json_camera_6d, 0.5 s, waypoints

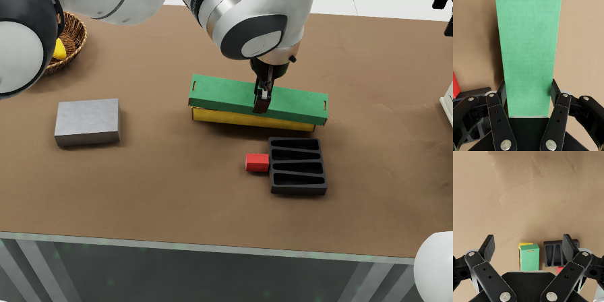R 389 -232 805, -4 67 74, -8 74 -67, 87. L 70 -115 967, -10 45 89, 12 -88 46, 64. Camera 721, 4 -66 -75
{"right": {"position": [0.389, -0.232, 0.805], "rotation": [0.995, 0.092, -0.024, -0.085, 0.739, -0.668], "gripper": 0.087}, "left": {"position": [0.070, -0.115, 0.967], "rotation": [-0.989, -0.147, -0.031, 0.117, -0.879, 0.463], "gripper": 0.064}}

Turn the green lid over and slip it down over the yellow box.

{"right": {"position": [0.389, -0.232, 0.805], "rotation": [0.996, 0.090, -0.028, -0.086, 0.740, -0.667], "gripper": 0.088}, "left": {"position": [0.062, -0.114, 0.971], "rotation": [-0.989, -0.146, -0.032, 0.115, -0.879, 0.463], "gripper": 0.024}}
